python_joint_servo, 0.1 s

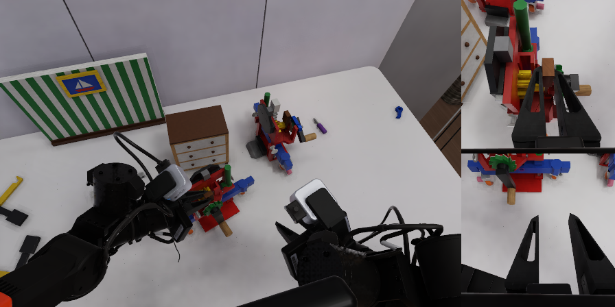R joints 73 82 -69 41 -40 42, 187 -104 199, 72 23 -65, 31 -95 0, 26. L joints -38 97 -52 -14 -29 21, 286 15 140, 27 -83 -49, -95 -31 -1, 9. Camera 58 25 663, 51 -13 -85, -26 -97 0
right.servo_j([1.278, 1.438, -1.197, 0.723, -0.692, 0.726])
right.gripper.move(0.026)
left.servo_j([-0.659, 1.700, -0.914, -0.236, -0.514, 0.364])
left.gripper.move(0.009)

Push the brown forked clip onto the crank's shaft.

left.servo_j([-0.656, 1.705, -0.919, -0.226, -0.518, 0.366])
left.gripper.move(0.000)
